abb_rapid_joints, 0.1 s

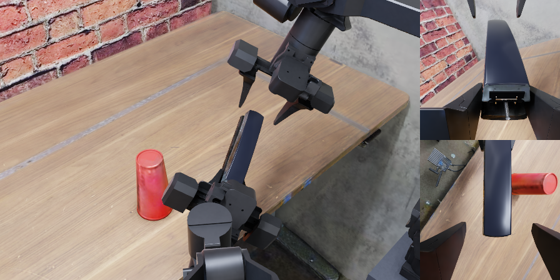R joints 7 91 95 -77 -19 -116, 327 -153 242, 25 36 -90, 75 51 41, 65. L joints -38 97 25 72 17 25, 297 -47 165, 57 -82 0, -74 -52 -42, 33. Camera -78 359 724, 55 -53 -65, -69 -72 0
T_ROB_R: MoveAbsJ [6.9,90.9,95.5,-76.6,-19.2,-116.3], vmax, fine, tool0;
T_ROB_R: g_MoveTo 65.2;
T_ROB_L: MoveAbsJ [-38.1,96.7,24.6,72.1,16.8,24.7], vmax, fine, tool0;
T_ROB_L: g_MoveTo 33.1;

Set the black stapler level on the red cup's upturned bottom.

T_ROB_R: MoveAbsJ [7.5,91.1,92.8,-73.7,-19.4,-115.8], vmax, fine, tool0;
T_ROB_R: g_MoveTo 66.6;
T_ROB_L: g_MoveTo 0.0;
